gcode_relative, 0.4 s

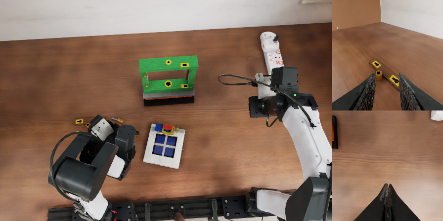R 316 -287 142, 35 1 -94, 2 -100 0, 0. L 311 278 69, 70 66 -27, 69 -72 1, 36. Camera 27 34 909, 36 -2 -93, -6 -100 -1

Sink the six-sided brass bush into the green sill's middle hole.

T1 G91 G1 X0.0 Y-0.3 Z-0.3
T2 G91 G1 X4.6 Y7.0 Z-5.8 A-0.7 B-1.6 C0.9 S34.3
